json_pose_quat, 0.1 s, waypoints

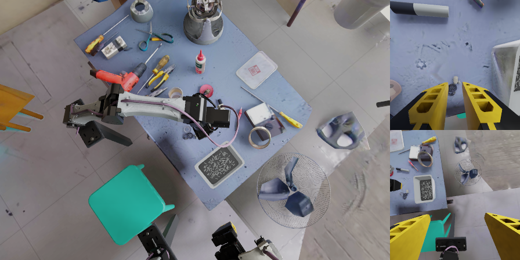R 278 -356 304, 47 0 -88, 0 -100 0, 94. L 401 -7 68, 9 -7 -99, -16 -99 6, 24. Camera 279 -132 903, 11 16 -98, 83 -56 0
{"right": {"position": [0.278, -0.356, 0.304], "rotation": [0.002, 0.971, -0.001, 0.241], "gripper": 0.094}, "left": {"position": [0.401, -0.007, 0.068], "rotation": [0.033, 0.995, -0.077, 0.048], "gripper": 0.024}}

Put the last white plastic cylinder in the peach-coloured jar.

{"left": {"position": [0.395, -0.011, 0.051], "rotation": [0.023, 0.996, -0.084, 0.037], "gripper": 0.023}}
